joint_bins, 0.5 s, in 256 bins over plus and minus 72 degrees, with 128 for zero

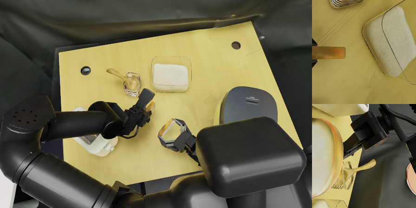R joints 17 -27 56 -114 -3 2 -23, 261 77 172, 79 58 -21, 59 -80 1, 94. L joints 75 130 30 -126 95 9 26, 350 149 153, 35 -35 -87, -71 -71 0, 14. Camera 97 151 1060, 30 -5 -95, -18 -98 0

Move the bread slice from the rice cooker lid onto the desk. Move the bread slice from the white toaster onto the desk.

121 141 129 171 129 100 131 222 128 128 128 128 128 128 128 27
